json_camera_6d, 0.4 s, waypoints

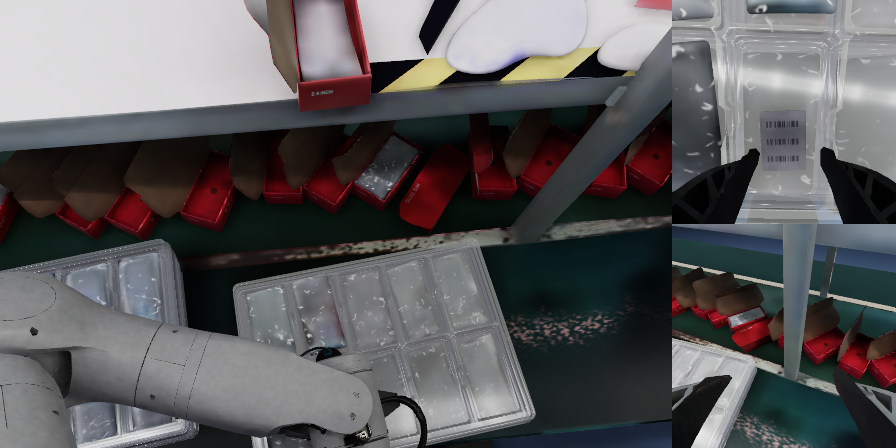R 418 44 552, -39 -42 82, 89 -41 21, 82. L 7 279 755, 0 37 93, 97 -22 9, 50. Camera 877, 0 -40 -92
{"right": {"position": [0.418, 0.044, 0.552], "rotation": [-0.249, -0.812, -0.528, 0.887, -0.411, 0.213], "gripper": 0.082}, "left": {"position": [0.007, 0.279, 0.755], "rotation": [-0.243, -0.901, 0.360, 0.970, -0.225, 0.092], "gripper": 0.050}}

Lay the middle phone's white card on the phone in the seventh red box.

{"right": {"position": [0.418, 0.044, 0.552], "rotation": [-0.249, -0.812, -0.528, 0.887, -0.411, 0.213], "gripper": 0.082}, "left": {"position": [0.005, 0.280, 0.762], "rotation": [-0.241, -0.904, 0.354, 0.970, -0.223, 0.093], "gripper": 0.049}}
